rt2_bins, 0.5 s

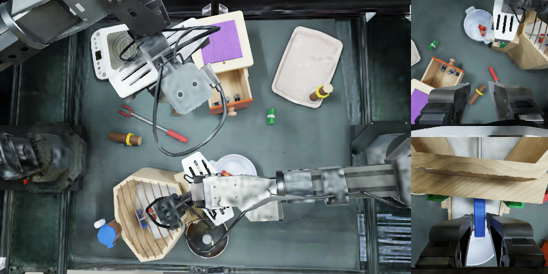R -64 19 102, -6 10 -99, 88 47 0, 14. L 117 67 282, -29 -19 -94, -61 79 3, 26. Camera -1 5 702, 9 3 -100, 0 -100 -3

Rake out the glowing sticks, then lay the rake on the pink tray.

0 141 104 129 130 127 125 255 128 128 128 128 128 128 151
